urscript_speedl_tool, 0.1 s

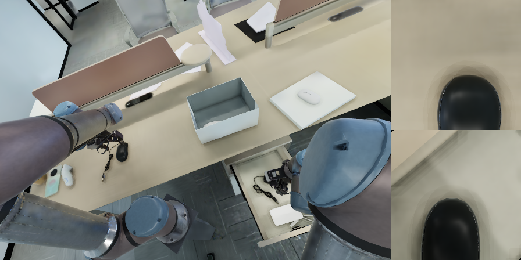R 169 901 244, -19 98 8, -40 0 -91, 87. L -603 685 416, 1 100 0, -97 0 -23, 82. Camera 1012, -21 82 53, 97 25 0

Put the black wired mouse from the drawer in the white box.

speedl(in_tool([-0.012, -0.013, 0.040, 0.02, 0.35, -0.09]), a=5) # right
rq_move(1) # right
speedl(in_tool([0.003, -0.004, 0.004, 0.00, 0.00, 0.00]), a=5) # left
rq_move(17) # left
